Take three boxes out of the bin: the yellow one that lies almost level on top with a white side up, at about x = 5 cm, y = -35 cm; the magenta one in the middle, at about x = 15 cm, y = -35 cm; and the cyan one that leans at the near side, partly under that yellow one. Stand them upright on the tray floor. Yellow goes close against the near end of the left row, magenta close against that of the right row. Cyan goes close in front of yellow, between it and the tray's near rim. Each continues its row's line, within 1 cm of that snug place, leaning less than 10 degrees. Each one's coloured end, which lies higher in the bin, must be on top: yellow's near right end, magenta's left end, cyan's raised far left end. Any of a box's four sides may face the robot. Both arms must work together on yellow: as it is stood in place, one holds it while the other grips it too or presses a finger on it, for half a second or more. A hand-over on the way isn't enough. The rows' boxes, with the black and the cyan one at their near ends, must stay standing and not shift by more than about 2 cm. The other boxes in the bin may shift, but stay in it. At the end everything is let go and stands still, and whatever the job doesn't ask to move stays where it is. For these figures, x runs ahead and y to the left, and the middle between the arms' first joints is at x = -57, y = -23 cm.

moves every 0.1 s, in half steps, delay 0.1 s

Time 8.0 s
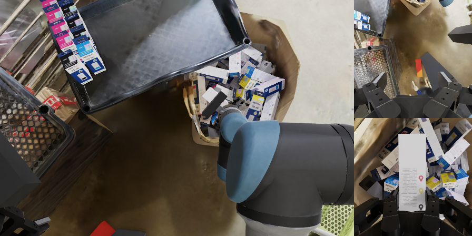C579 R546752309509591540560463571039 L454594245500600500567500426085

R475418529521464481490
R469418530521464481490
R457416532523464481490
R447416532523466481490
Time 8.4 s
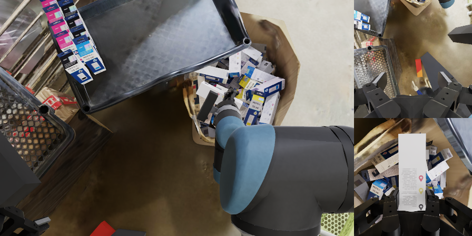C579 R542739314509585553538448577039 L454594245500600500567500426085

R432416538525466483490
R421416539525466483490
R413416542526466486490
R409416543528466486490
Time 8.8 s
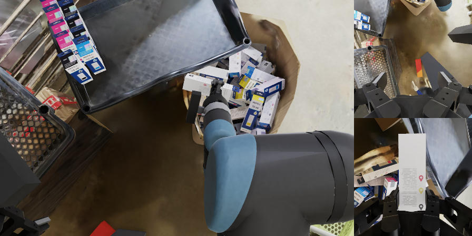C579 R529725320504575566515434574039 L454594245500600500567500426085

R406416545528466488490
R404416544528466486490
R404416544526468486490
R407418543526468486490
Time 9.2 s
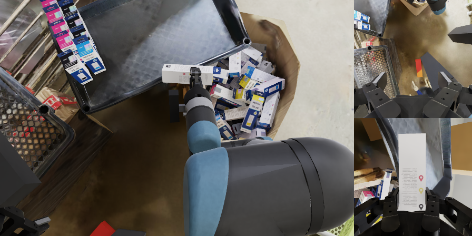C579 R513712327495564577494423563039 L454594245500600500567500426085

R426430535522474491490
R443444528517480492490
R471466516510490498490
R486478510506496499490
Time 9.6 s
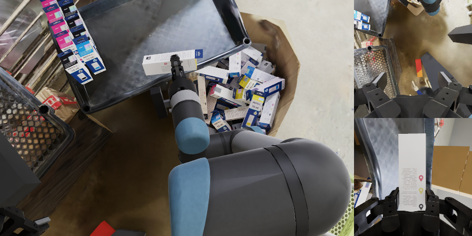C579 R501702332486555582480417552039 L454594245500600500567500426085

R497488504
R497490504
R497490504
R497490504
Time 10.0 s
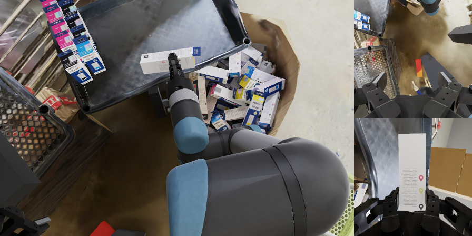C579 R500701332485554583479416551039 L454594245500600500567500426085

R500492502
R500494502
hold
hold
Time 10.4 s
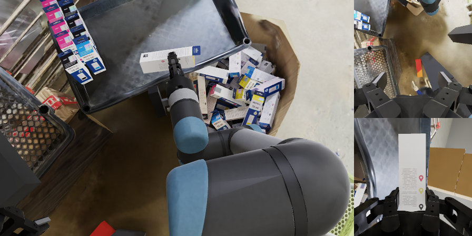C579 R500700333485553583480416550039 L454594245500600500567500426085

hold
R496500501500498498490
R487502504503494492490
R473506506506488487490
R456514508511482479490
R442520508514476472490
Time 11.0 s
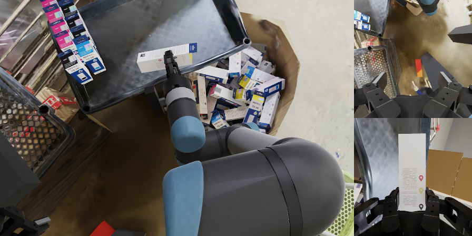C579 R496700334484552584473416547039 L454594245500600500567500426085

R428524507517472466490
R418526506520468461490
R411530503523466457490
R403532498527466454490
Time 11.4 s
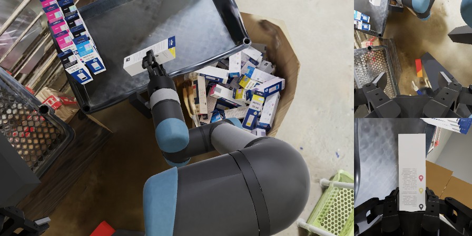C579 R483702336479545587448420529039 L454594245500600500567500426085

R398534491529466452490
R395534484530466450490
R396534478530466448490
R397534472532468448490
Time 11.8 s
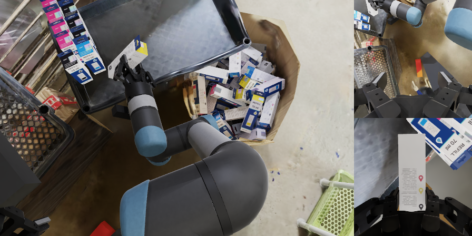C579 R464706335472536589422437501039 L454594245500600500567500426085

R400534467534470450490
R405532461533472454490
R411530460531474456490
R419530458530478460490
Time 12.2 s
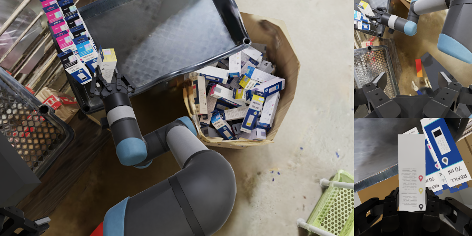C579 R446710330465526590410466474039 L454594245500600500567500426085

R429528459528482464490
R441526461525484469490
R454522467518488472490
R468520473513492480490
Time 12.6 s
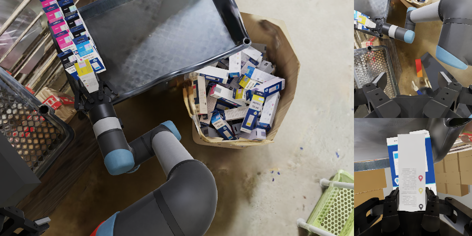C579 R433712323459518589409491460039 L454594245500600500567500426085

R481518481508496487490
R494516489503498494490
R501514494
R503512494
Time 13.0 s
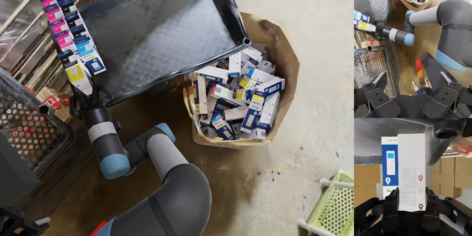C579 R429714321458516589410500457039 L454594245500600500567500426085

R503510496
R503510496
R500508498
R500506498
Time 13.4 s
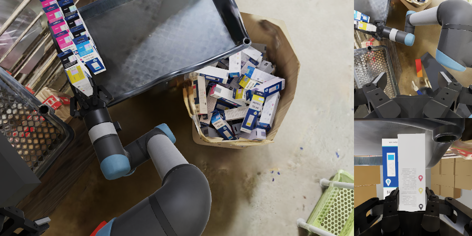C579 R429714320458517589410500457039 L454594245500600500567500426085

hold
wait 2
L501502506
L507508523500492500500
L511516550500484500500
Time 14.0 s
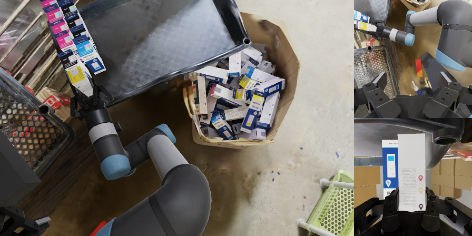C579 R429715320458517589410500457039 L454594246500600500568500426085

L517526577500474500500
L517540604500468500500
L516558624502460500500
L511576641502456498500
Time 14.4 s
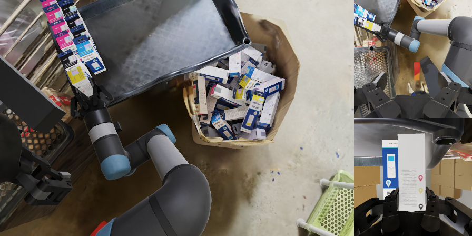C579 R430715320458517589410500457039 L457601260499600499579500438085

L502596652502450498500
L490616658500448498500
L476638658500444500500
L463656652500444500500
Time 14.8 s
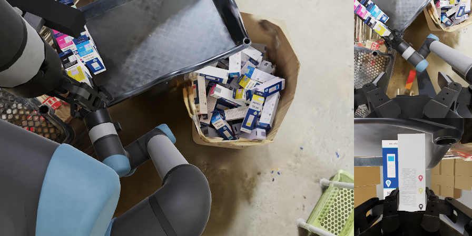C579 R430715320458517589410500457039 L457620287500600499594500466085

L450674644502442500500
L438686628502444500500
L429692611502446500500
L424692588500448500500
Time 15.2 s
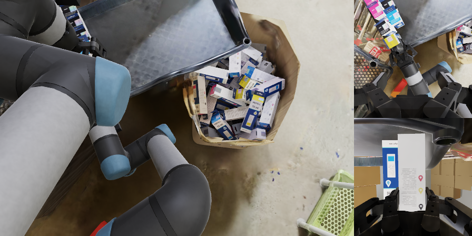C579 R429715320458517589410500457039 L447652311500600500600500501085

L421686569500452500500
L424674549500456500500
L432654532502462500500
L442628520502468500500
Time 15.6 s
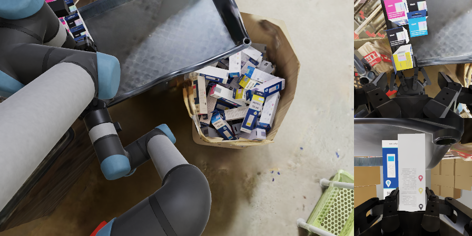C579 R429715320458517589410500457039 L434685323500600499595501530085

L456596512502476500500
L473558508500486498500
L489526506500494498500
L497506506
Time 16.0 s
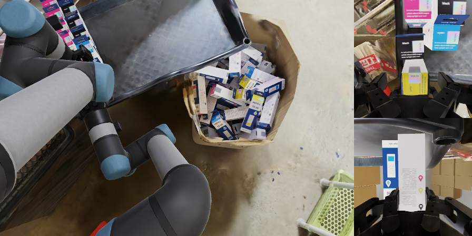C579 R429715320458517589410500457039 L426702324500600499590500543085

L499500506
L497500504
L497500504
hold
hold
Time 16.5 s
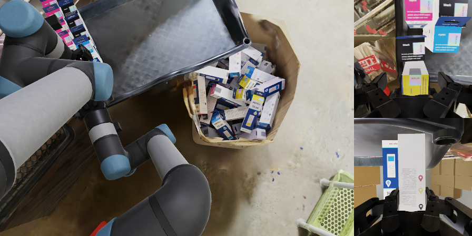C579 R429715320458517589410500457039 L426702325500600499590500543085

hold
R497502504 L500502502
R493502509 L500504502
R490504511 L500506502
R493500509 L500504500
R493500507498500502490 L500504500
R493500507 L500504500
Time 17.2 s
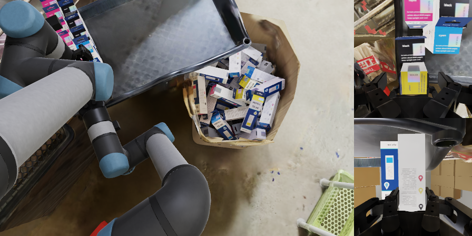C579 R428716322458517589410500457039 L426703325500600500590500543085

R493500509 L500504500
R493496509 L500504500
R493496509
R495500505 L500504502
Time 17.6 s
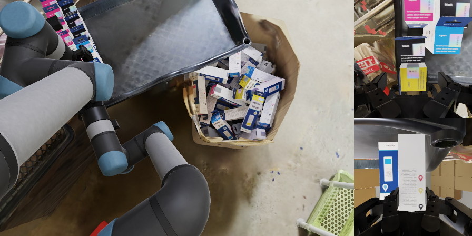C579 R427717323458518589410499457039 L426703325500600500590500543085

R497502504 L500504502
R500504502 L500506502
R497502504 L500506500
hold
